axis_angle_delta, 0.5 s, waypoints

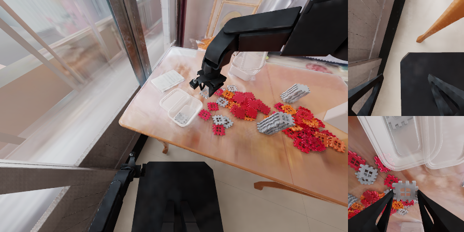R 553 -130 80, -4 -5 -100, 83 56 -7, 52. L 251 266 -295, 30 0 -95, -1 -100 0, 99. Base. Camera 219 24 422, 50 0 -86, 0 -100 0

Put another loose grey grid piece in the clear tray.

right position: -2.5 3.2 0.4; rotation: 0.19 -0.13 0.97 6.7; gripper: 4.5
